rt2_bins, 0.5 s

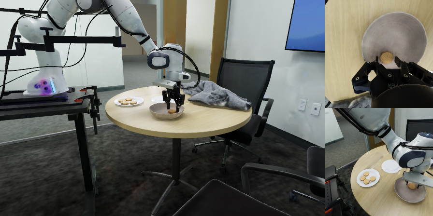R 634 -230 25, -1 1 -100, -56 83 1, 64. Camera 326 -1248 415, 22 91 -34, 97 -24 0

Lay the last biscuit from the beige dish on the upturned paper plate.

0 123 129 129 128 128 128 84
